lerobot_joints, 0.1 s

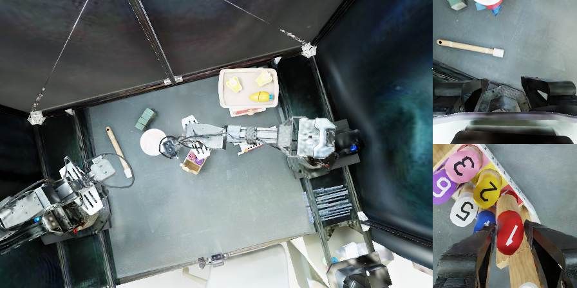R joints -20 21 -3 1 71 -28, 152 -48 101, 0 0 -100, 99 15 0, 25. L joints 19 -32 27 1 89 -5, 74 279 253, 4 -9 -100, -92 -39 0, 45. Camera 41 -83 1002, 9 -3 -100, -25 -97 0
{"right_j1.pos": -20.4, "right_j2.pos": 21.4, "right_j3.pos": -3.4, "right_j4.pos": 0.6, "right_j5.pos": 70.9, "right_j6.pos": -28.2, "right_grip.pos": 42, "left_j1.pos": 18.8, "left_j2.pos": -32.1, "left_j3.pos": 26.6, "left_j4.pos": 1.0, "left_j5.pos": 89.3, "left_j6.pos": -4.5, "left_grip.pos": 76}

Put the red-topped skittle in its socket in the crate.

{"right_j1.pos": -20.3, "right_j2.pos": 22.8, "right_j3.pos": -3.4, "right_j4.pos": 0.5, "right_j5.pos": 70.5, "right_j6.pos": -28.2, "right_grip.pos": 0, "left_j1.pos": 18.8, "left_j2.pos": -32.1, "left_j3.pos": 26.6, "left_j4.pos": 1.0, "left_j5.pos": 89.3, "left_j6.pos": -4.5, "left_grip.pos": 76}
